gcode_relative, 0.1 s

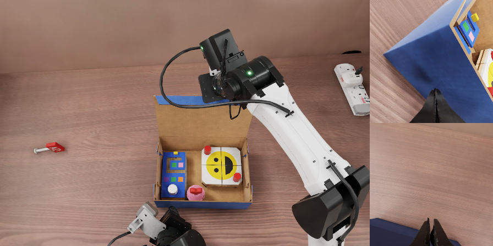R 465 -31 268, 57 10 -82, 19 -98 1, 0. L 209 90 55, 81 -9 -58, 43 -58 69, 0. Camera 10 55 898, 49 -1 -87, -4 -100 -1

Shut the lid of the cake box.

T1 G91 G1 X-15.8 Y0.2 Z-0.6
